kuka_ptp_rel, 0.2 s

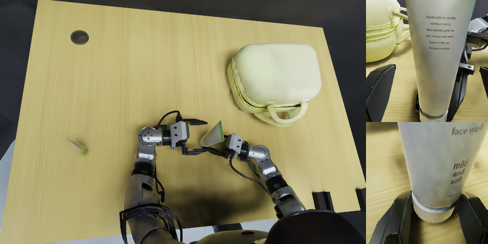R joints -35 -19 21 39 12 -20 57, 290 -17 16, 28 91 -31, 96 -30 -1, 37. L joints -45 26 -28 48 -41 -24 -80, 290 14 94, 4 -100 4, -100 -4 1, 76. Camera 146 206 715, 28 -19 -94, -1 -98 19

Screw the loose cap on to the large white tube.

R: GRIP(30.5)
L: PTP_REL {A1 1.22, A2 5.51, A3 -1.05, A4 -9.81, A5 0.34, A6 7.26, A7 4.04}
L: GRIP(76.7)
